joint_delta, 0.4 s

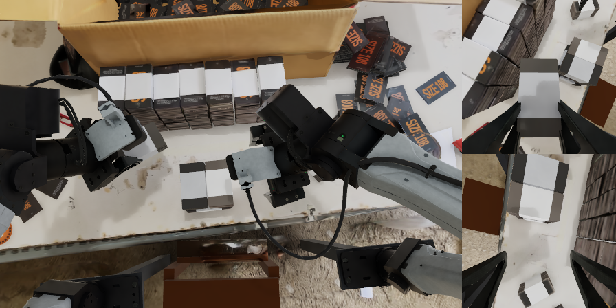R joints 42 88 62 -48 -16 -57, 214 -61 116, 2 38 -92, 98 17 10, 97. L joints -12 75 56 -49 25 49, 266 181 156, 24 -48 -84, -91 -42 -2, 46. Camera 115 10 707, 22 -2 -97, -11 -99 0

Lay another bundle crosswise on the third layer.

R422448448465527308501 L431527565442535530487
